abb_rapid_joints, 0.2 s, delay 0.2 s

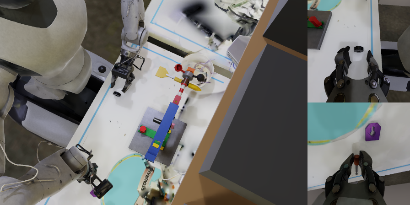R joints 25 -44 -80 -117 74 26 -18, 259 -327 14, 15 -6 -99, -36 -93 0, 15. L joints 72 -36 -20 -103 75 -21 8, 184 52 36, 7 -86 -50, -100 -8 1, 48. Camera 508 -254 1199, -13 26 -96, 90 44 0
T_ROB_R: MoveAbsJ [25.4,-43.6,-80.2,-117.4,74.1,26.1,-18.3], vmax, fine, tool0;
T_ROB_R: g_MoveTo 15.4;
T_ROB_L: MoveAbsJ [71.8,-36.1,-19.9,-103.2,75.3,-21.4,7.8], vmax, fine, tool0;
T_ROB_L: g_MoveTo 48.2;

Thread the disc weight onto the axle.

T_ROB_R: g_MoveTo 0.0;
T_ROB_L: MoveAbsJ [71.1,-39.2,-19.4,-101.0,76.0,-21.6,6.9], vmax, fine, tool0;
T_ROB_L: g_MoveTo 49.4;
